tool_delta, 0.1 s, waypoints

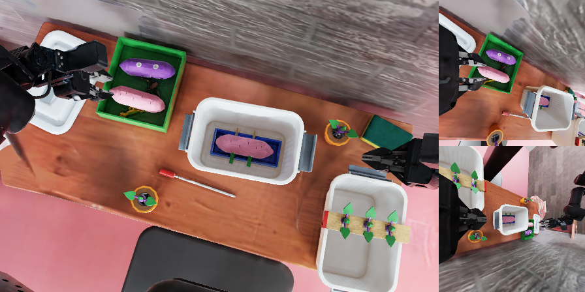R 294 825 117, -72 67 18, 23 -1 97, 0. L -255 920 295, 46 88 7, 11 2 -99, 29. Camera 1049, 0 99 17, 100 0 0

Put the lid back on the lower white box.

R500500500500500501500 L453487502518501464499
